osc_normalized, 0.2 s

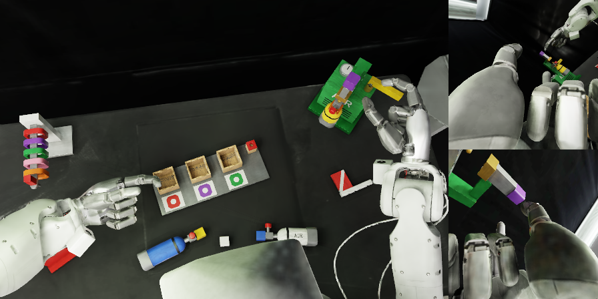R 484 -344 285, 85 53 -6, -53 85 -2, 42, tips -55 -69 201, -53 -122 200, -27 -76 100, -7 -79 93, 14 -82 85. L 385 144 230, -23 -86 46, 31 -52 -80, 56, tips -52 63 198, -51 129 199, -26 77 98, -6 78 94, 16 80 88. Camera 170 25 1028, 32 -6 -94, -18 -98 0

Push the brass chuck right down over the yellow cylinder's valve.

[0.034, 0.038, 0.036, 0.014, -0.012, 0.081, 0.11, 0.000, 0.000, 0.000, 0.000, 0.000, 0.000, 0.000, 0.000, 0.000, 0.000, 0.000, 0.000, 0.000, 0.000, 0.000, 0.000, 0.000, 0.000, 0.000, 0.000, 0.000, -0.21, 0.000, 0.000, 0.000, 0.000, 0.000, 0.000, 0.000, 0.000, 0.000, 0.000, 0.000, 0.000, 0.000, 0.000, 0.000]
